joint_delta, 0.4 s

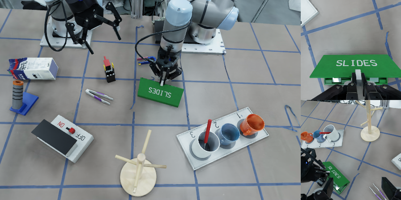R joints 96 -107 119 -132 -67 -11, 441 -90 336, 39 43 -82, 44 -87 -25, 88. L joints -107 -92 -127 -43 90 0, 399 114 115, 12 -4 -99, -29 -96 0, 11. Camera 881 -1 772, -51 8 -86, 2 100 8

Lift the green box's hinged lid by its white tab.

L500402677259501499489
